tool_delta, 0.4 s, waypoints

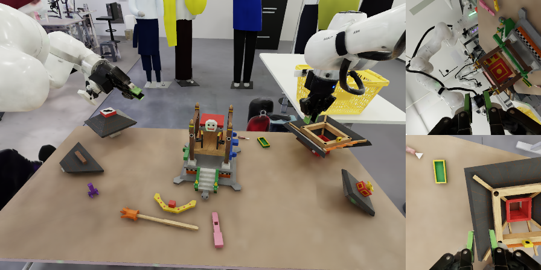R 400 408 696, 0 100 4, 95 -1 31, 25. L -203 310 672, 82 23 -52, 4 89 46, 23. Camera 577, 1 57 82, 100 -2 0

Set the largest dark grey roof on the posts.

R501537542501495495501 L500500500500500500501
